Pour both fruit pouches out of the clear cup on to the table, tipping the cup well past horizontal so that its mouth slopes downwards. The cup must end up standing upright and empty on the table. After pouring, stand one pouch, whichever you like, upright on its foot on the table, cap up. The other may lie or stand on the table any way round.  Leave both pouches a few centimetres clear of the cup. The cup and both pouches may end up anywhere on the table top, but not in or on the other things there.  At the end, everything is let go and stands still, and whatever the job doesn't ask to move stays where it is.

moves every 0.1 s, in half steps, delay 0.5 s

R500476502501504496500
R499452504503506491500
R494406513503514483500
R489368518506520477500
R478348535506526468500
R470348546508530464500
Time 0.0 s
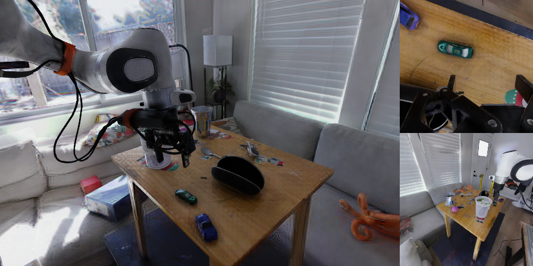C523 R483586387511599495414512550088e395493304

R464380557510532464477
R463414564508530466477
R469442563509528470481
R471464566509528472477
R474476572511526472486
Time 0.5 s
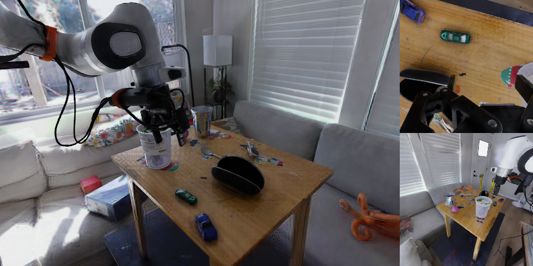C523 R481567394524597499422519559088e390493302

R474484580513526471487
R487490561508518478500
R487498565511518480488
R489502571512520477488
R482506582515522473492
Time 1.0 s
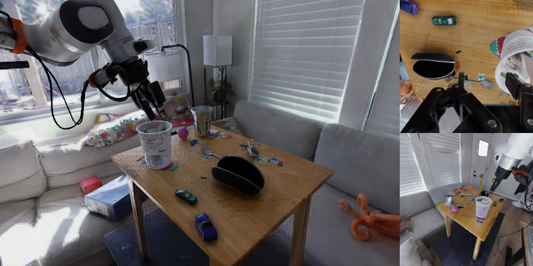C523 R471556407541591501438528573056e385494302

R488504567511516480500
R488510567513514479500
R491508563515516479500
R491510563516516479500
R490510559515514481500
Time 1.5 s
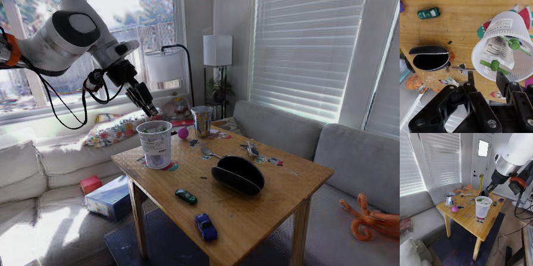C523 R465557419554584501451531582039e384494307

R493506552515512481500
R498504545515512483500
R501502538513510483500
R502500534514510485500
R503498530512508488500
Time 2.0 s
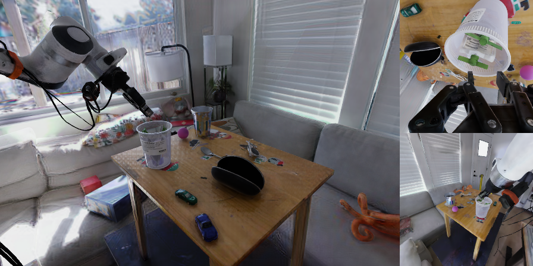C523 R460561429564576502463529588040e385494312

R503498528510508488500
R504496524508506490500
R504496524510508488500
R504496522514510485500
R505494517510508488500
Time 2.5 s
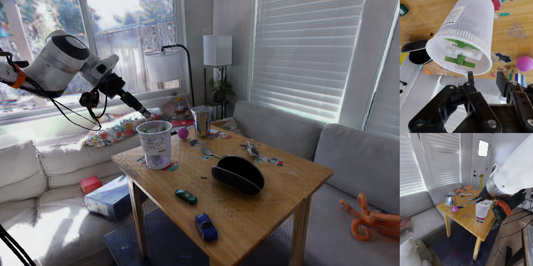C523 R458563434571570503471526592040e386493316

R506494511506506491500
R509492506503504493500
R509492504
R509492503
R507492503
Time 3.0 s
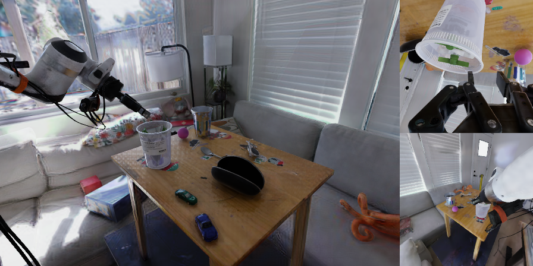C523 R457564437576565505476521595040e387493318

R507492503
R505494503
R503496504
hold
hold
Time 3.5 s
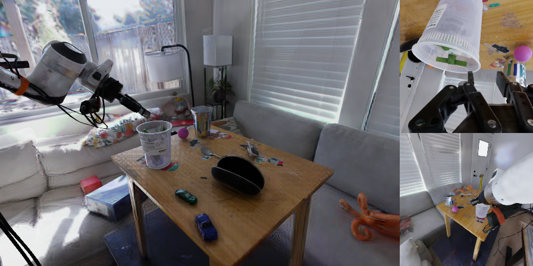C523 R457564437577563505477520595040e388494319

hold
hold
hold
hold
R512500498
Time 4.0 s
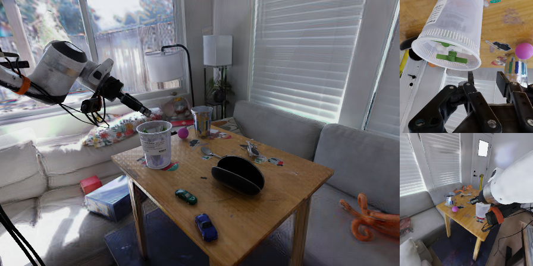C523 R458563438578563504478521595040e388493320

R524500498
R536514496
R542526494
R531548494
R521566490
R508566488
R502556487
R501536492
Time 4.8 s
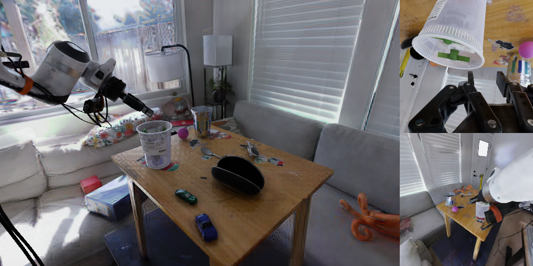C523 R461563437578562503480521596040e389493320

R499522494
R499512496502496502460
R499508496502496502460
R499506496502496502463
R499506496502496502473
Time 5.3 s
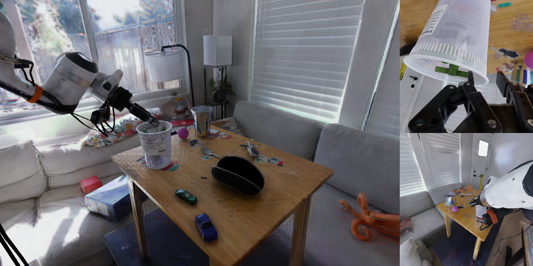C523 R465572436578563502480522595040e392493322

R501504494502498500482
R499504494502498500491
R499492494502498500493
R499480494500498500493
R499456494500498500493
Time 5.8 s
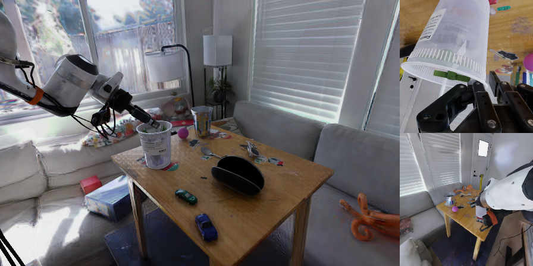C523 R465573436578563503479521595008e392493322

R497432494
R495422495
R493422495
R491440496
R491460494
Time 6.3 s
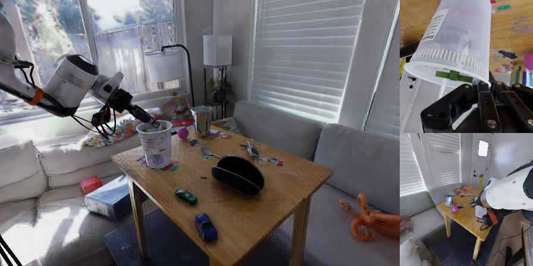C523 R465573436578563504479521596006e391493322

R491474494
R491480496
R491482496
R491482496
R493482495
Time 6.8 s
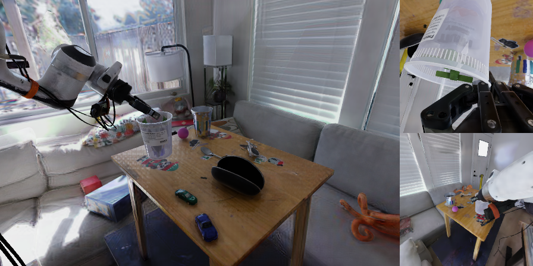C523 R466564436579562505478519596006e388493319

R495484495
R497490496
hold
hold
hold
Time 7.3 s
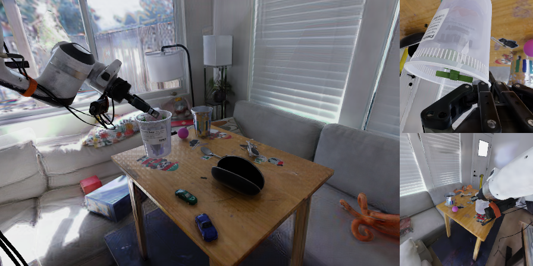C523 R465563436578563505478520595006e388493319

R500504500
R500504502
R500504502
R500504502
R500504502
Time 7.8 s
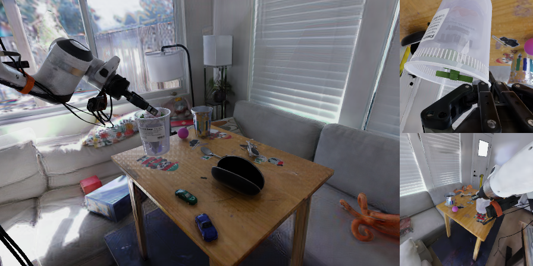C523 R464561435578563504478521595006e388493318

R500504502
R500504502
R502500502503502508494
R504496501507502515494
R509488504514504530494
R512478508519504539494
R514474512522504545494
R513474514525502546494
R509480517527502546494
R505486517527504546494
R503494518527504546494
R502498520529506546494
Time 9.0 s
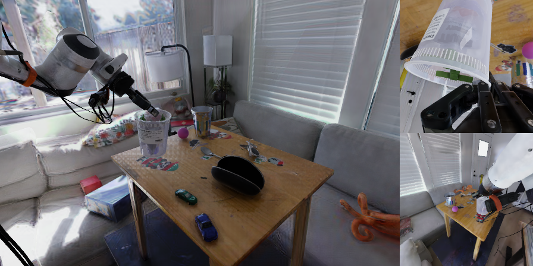C523 R465562435567574505479513597006e389493318

R502506524529506548494
R503512526529506548494
R503518530529506548494
R506524531531508545494
R506530531531510545494
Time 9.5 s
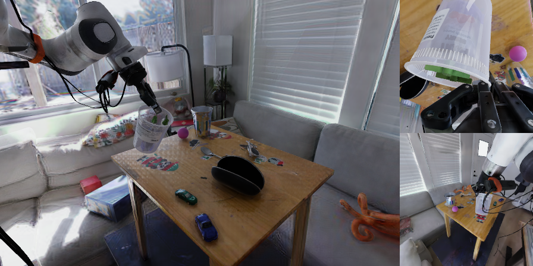C523 R467560435538591516483490598006e392493316

R503534530531510545494
R502540524531510545494
R502546520531512545494
R501550518531512545494
R501554516531514545494
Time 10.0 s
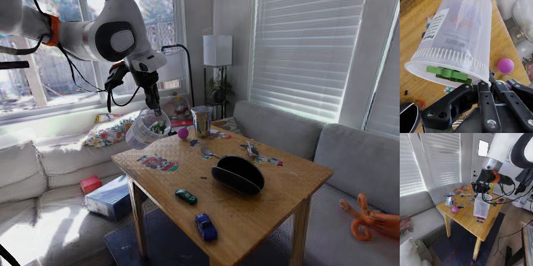C523 R466564438509595531493470595006e397492316

R503550516531514545494
R502544514528514544494
R500528510529514546494
R497514507527512546494
R499504504527512546494
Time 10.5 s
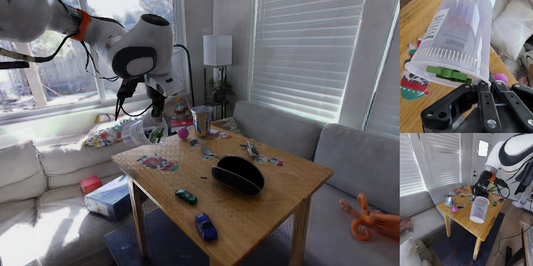C523 R464571441481586548509453588006e403493318

R500500502527512546494
R507502495524510542494
R516506487521508539494
R523508484519506537494
R527508481519506537494
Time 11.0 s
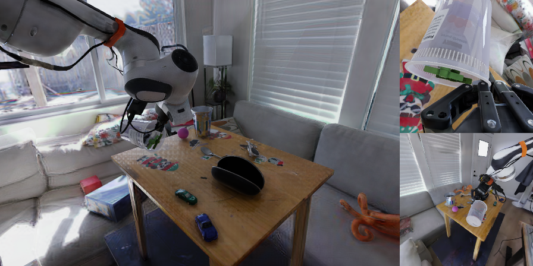C523 R464576444462566564528442576006e409493321

R527508483519506535494
R528508485517506536494
R526510487516506534494
R526510489516504534494
R523508492511504528494
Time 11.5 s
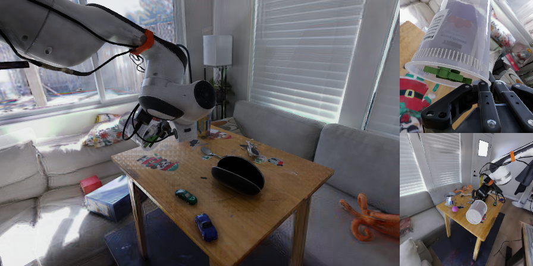C523 R465576442450545574542438566006e415495324

R520508496506504523494
R500506510503504516494
R480504522498504511494
R456504536497504509494
R437506546495504507494
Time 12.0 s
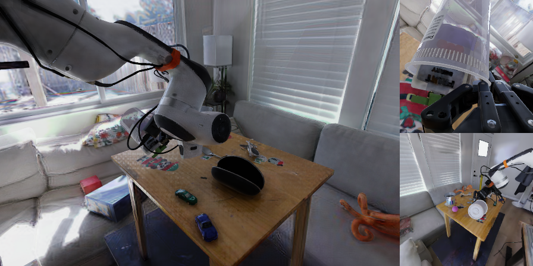C523 R467577440444526579553439558006e421496327

R442510539493504505494
R445514532491506504494
R453514523491508504494
R460514517491510504494
R466516512491510504494
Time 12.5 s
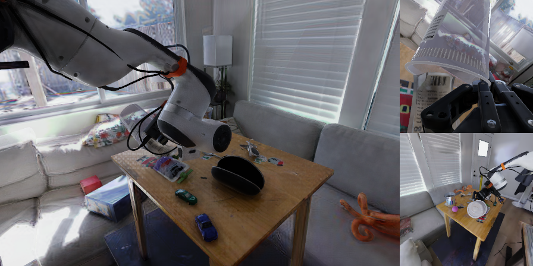C523 R463575445442519579556439556006e423497329

R471516507491510504494
R476516502491508504494
R480518500489508504494
R484518499489508504494
R484518501489510504494
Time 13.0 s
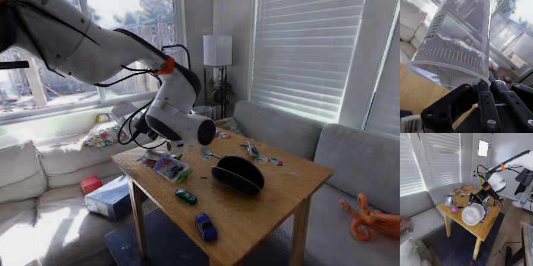C523 R453574453441519578555439557006e420497330

R484516501491510506494
R486516499491510506494
R491518496489508504494
R494520491489508504494
R498518490489508504494
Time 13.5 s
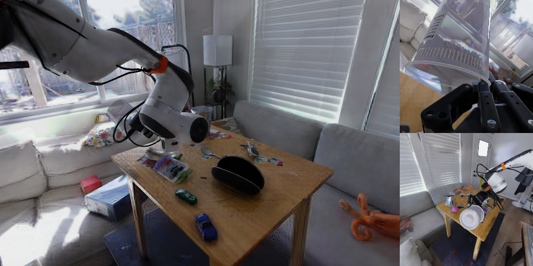C523 R450574455441519578555439557006e419497330

R500518490489508504494
R500518490489508504494
R500518490489508504494
R498514490491508504494
R497508492494506503494
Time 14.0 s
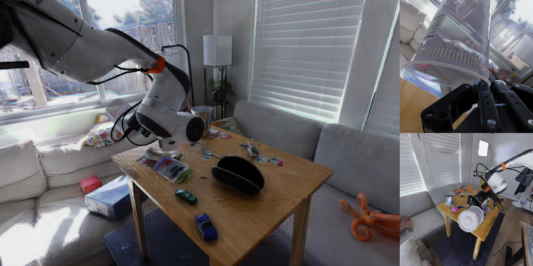C523 R448574456441519578555439556006e418496330

R497502496
hold
hold
hold
hold
hold
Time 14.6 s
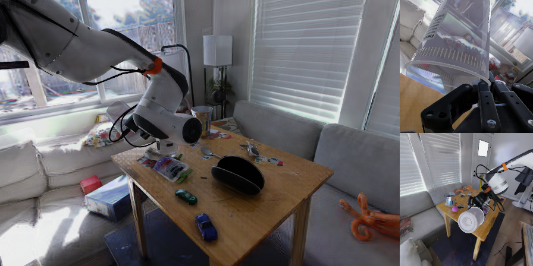C523 R448576455444522580558442557006e417496329

R511486496495498493494
R523470492492498487494
R547444481481498473494
R568424471473496462494
R587416464469496455494
R598420458467498453494
R602440459468498457494
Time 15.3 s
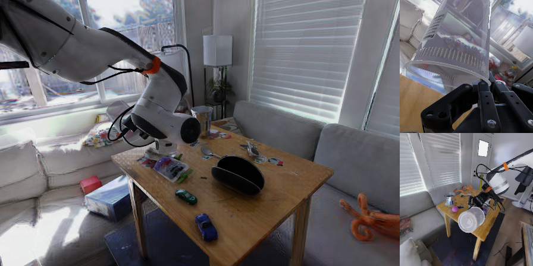C523 R449575455445523580558442557006e415495327

R603460461468498459494
R588480470474498468494
R590490471474496468494
R596494470472496468494
R595496473474496470494
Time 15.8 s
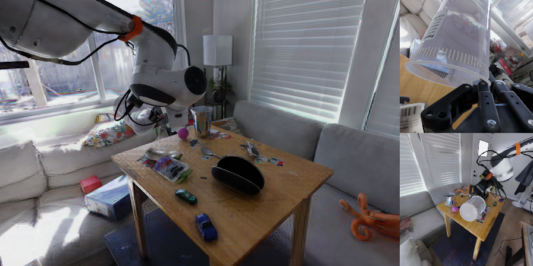C523 R462560449454549574543439567006e410493321

R601492474474498470494
R605490473472498470494
R605488473472498470494
R607484473472496470494
R608482470470496471494
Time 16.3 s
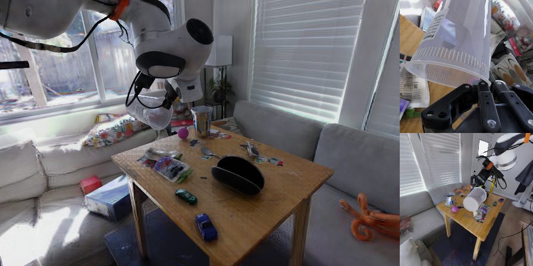C523 R474555444465566567532441575006e409493320

R608482468470496471494
R610482468468496471494
R612484466468496471494
R610488466469498473494
R613494463469498473494
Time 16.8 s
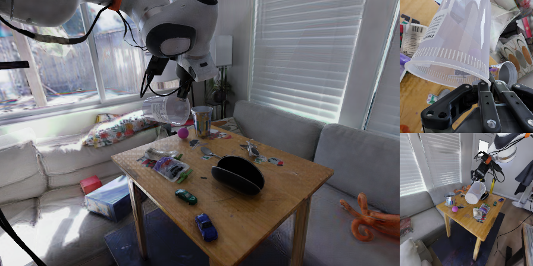C523 R491549439482580557520447582006e412494322

R617498461466498472494
R611502462469498473494
R613506463466500472494
R615508461466500470494
R605510465469500473494
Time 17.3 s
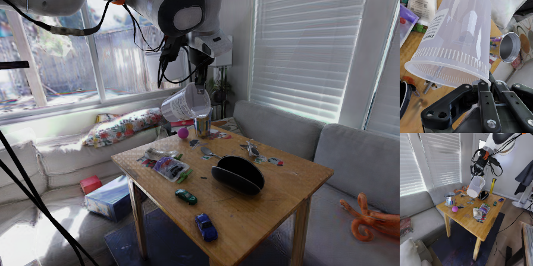C523 R507543434499589545511455589006e417495325

R607516464468500471494
R614522465466500468494
R602522469470500469494
R605530473470500467494
R608534470467500465494
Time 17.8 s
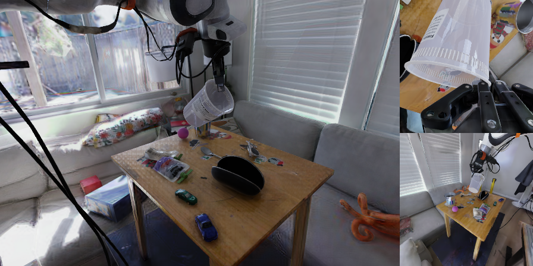C523 R523541429517593532503467594006e421497329

R593532473470500471494
R593542473468502467494
R598548470467502463494
R581542473470500471494
R578558472470500469494
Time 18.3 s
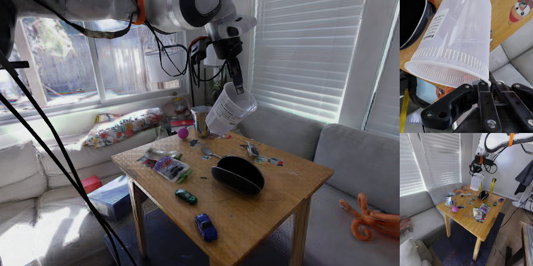C523 R538543424535592518498481598006e425499333

R579564467467500465494
R566556470470500471494
R560570473470500469494
R558574473468500467494
R552570472470500471494
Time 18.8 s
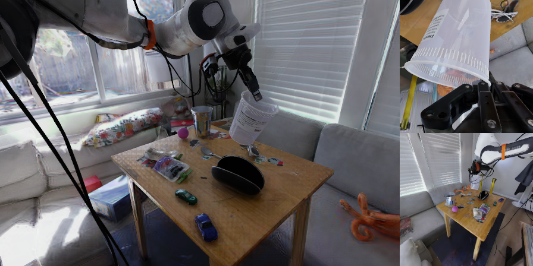C523 R551548422552585506497495600006e428501336

R544572476473500476494
R537562477478500480494
R533554478479500484494
R529546479481500485494
R527534481484500489494
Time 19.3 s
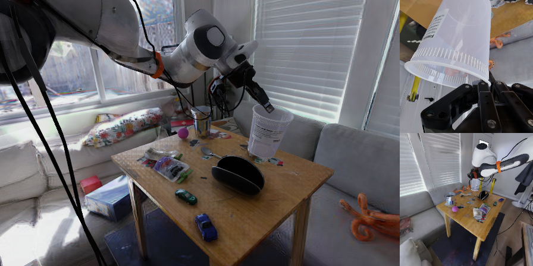C523 R560559419568573495498509600006e430503339

R525530481486500490494
R523528482486500492494
R521528480487500494494
R519530480487500496494
R519524482489500496494
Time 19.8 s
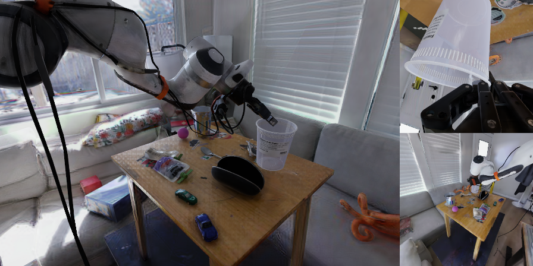C523 R562568419574567490500515599006e431505342

R521524482489498494494
R521522482489498494494
R521520480487498494494
R519518480487500496494
R519518480487500496494
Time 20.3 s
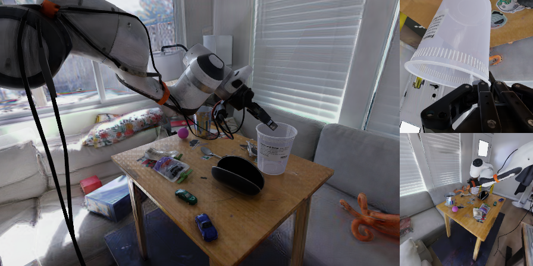C523 R563570419574566489500516599006e432506343

R519516480487500496494
R519516480487500496494
R519516480487500496494
R515516483489500498494
R512512488494502499494
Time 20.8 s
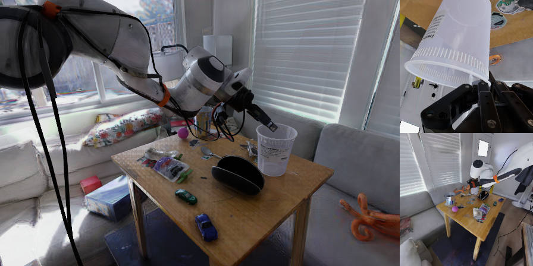C523 R563571419575565490500516599006e432506343

R507510493
R505510495
R504510497
R504510497
R504508497
R504508497
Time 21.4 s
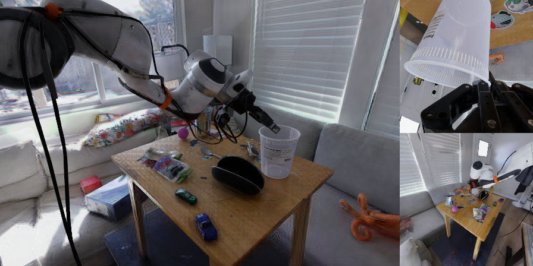C523 R565572417576564488499520598006e432506344

R504508497
R504508497
R504508497
R502508498
R502508498
R502508498
R502508498498500500530
R502506498498500500530
R503488504498500500527
R500456512500500500518
R498408525502500500510
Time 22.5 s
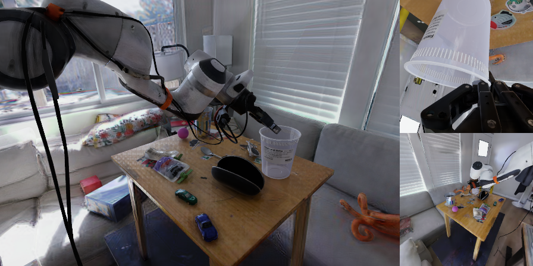C523 R565572417576563487500520598006e433506344

R496376533
R484386535508500513500
R475406531513500526500
R457440522517502540500
R448464516520502545500
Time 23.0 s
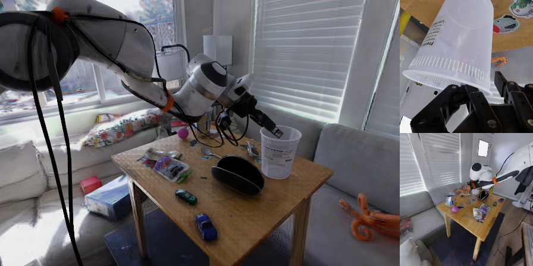C523 R566573416576563485501522597035e433507345

R429486513523504549500
R415498513523504551500
R431494512519500537500
R425492514518500533500
R415496511516500534500
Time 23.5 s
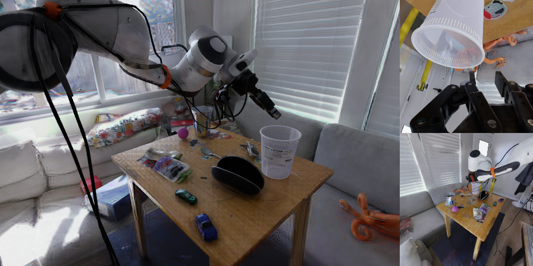C523 R562561420565574486503516599036e433507345

R408498510516500534500
R402500510516500534509
R396502507518500533509
R389506504519502535506
R413498500515500526500
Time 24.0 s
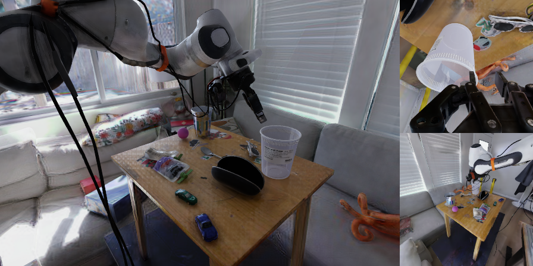C523 R550566421545589490506508600036e433507344

R410498498515500526510
R402502499515502528510
R391506502516502532507
R411498500514502524500
R408498498515502526510
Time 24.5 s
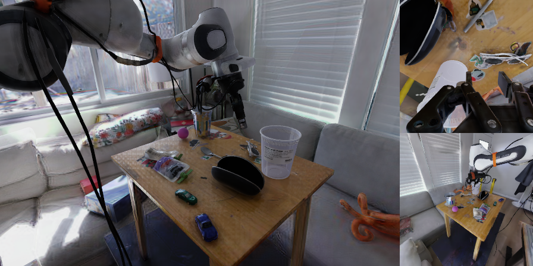C523 R535571423526596495509503600045e432505342

R402502499515504528510
R390506500516506532507
R411498500514504524500
R409498500514506524510
R403500501515508528510
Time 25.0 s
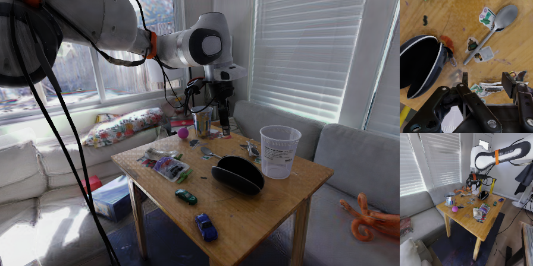C523 R522577424511599498511500599058e430503340

R392504501514508532507
R414496499513506524500
R415496501513508526513
R409498502514510532513
R407498503514510532510
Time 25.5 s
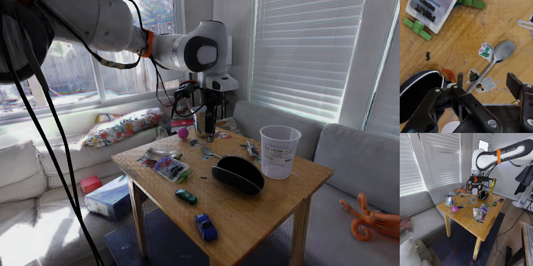C523 R508583425494600503515498599075e428502338

R413496502514510534500
R421492502514510532500
R431488502513508528500
R442484504513506524500
R456480504511504516500
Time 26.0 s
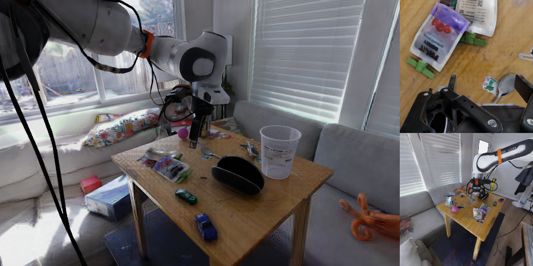C523 R494589425476597506520498598088e427501337

R463478507511504518500
R465478508512504520500
R467478508512504522500
R471482509512504522500
R474484511512504522500
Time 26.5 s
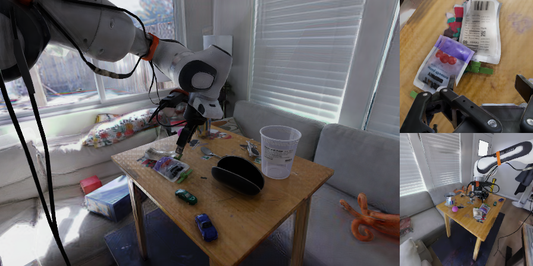C523 R484592425460591510525500597088e427501337

R476482513513504524500
R478480514513504526500
R486476515514502520500
R493472518512502512500
R497468519511500506500
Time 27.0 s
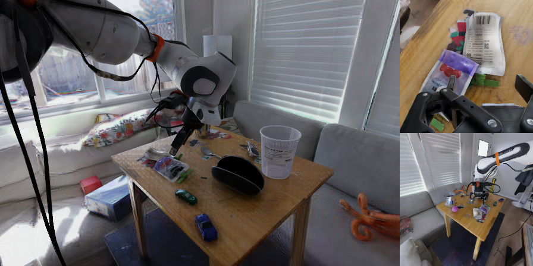C523 R479593424450586512528503596088e429502337

R498466521511500502500
R498466521511500502500
R497466519511500502500
R498472513511500502500
R501480506506500501500
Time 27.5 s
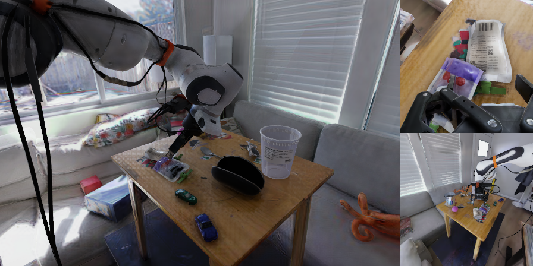C523 R477595424442580514530505595088e431503338

R500488500
R497494496
R495498497
R495500497
R495500497
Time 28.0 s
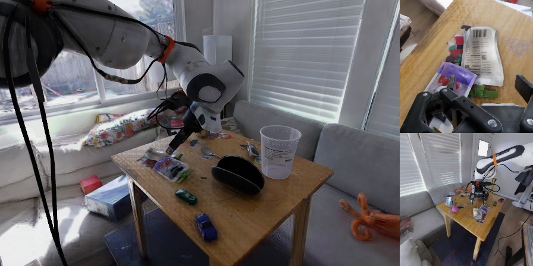C523 R477591426441579518530501595088e432503338

R497502496
R497502496
R497504496
R497504496
R497502496
